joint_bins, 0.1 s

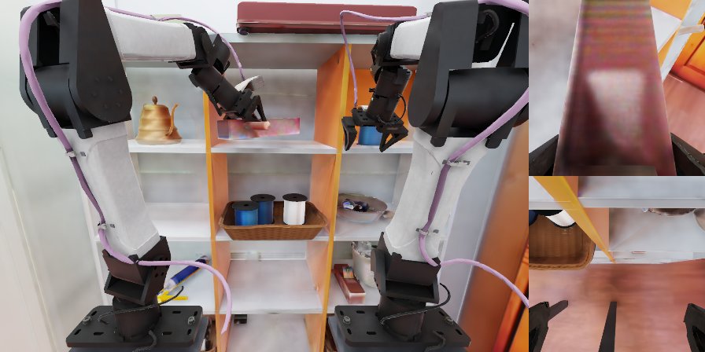R joints -12 75 91 -79 -7 -10, 279 -260 614, 47 3 -88, 0 -100 -3, 90. L joints -18 79 94 -56 28 21, 319 34 674, 48 -65 -59, -79 -61 2, 64. Camera -299 13 676, 97 -1 -24, -1 -100 1

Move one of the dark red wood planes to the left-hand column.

128 128 128 128 128 128 255 134 122 123 120 137 137 66
